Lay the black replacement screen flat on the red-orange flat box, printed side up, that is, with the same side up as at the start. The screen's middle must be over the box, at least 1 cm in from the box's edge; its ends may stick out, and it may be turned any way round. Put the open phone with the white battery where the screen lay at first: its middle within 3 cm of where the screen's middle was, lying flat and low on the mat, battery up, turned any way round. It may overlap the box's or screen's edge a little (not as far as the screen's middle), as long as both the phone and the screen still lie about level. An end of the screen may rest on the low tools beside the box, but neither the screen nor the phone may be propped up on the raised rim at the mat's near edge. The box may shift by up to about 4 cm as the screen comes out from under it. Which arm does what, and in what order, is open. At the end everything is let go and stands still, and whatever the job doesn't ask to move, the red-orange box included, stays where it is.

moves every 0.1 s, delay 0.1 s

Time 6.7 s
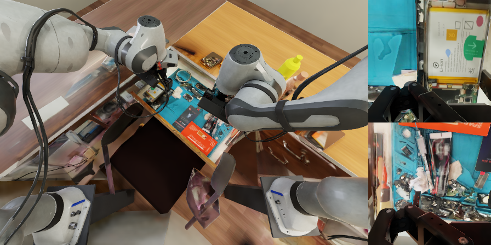C569 R542652324503600505418500557088e610517256 L478665364500600500423500564072e416542278

R477519505499502501500
R477518506498503501500
R478519507498503500500
R477519507499502500500
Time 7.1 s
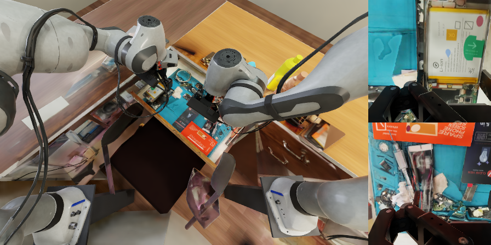C569 R531661326501600501421500561088e610524273 L478665364500600500423500564072e416542278

R486511504
R489509504500501500500
R489509505500502500500
R485513504
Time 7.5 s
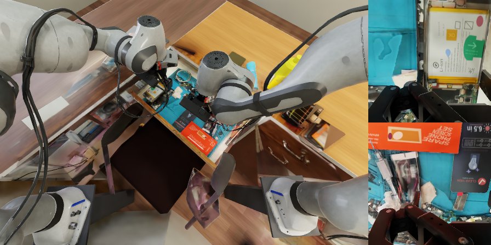C569 R525665328501600501422500562088e607529280 L478665364500600500423500564072e416542278

R491509503
R495505503500501500500
R494504502
R493507502
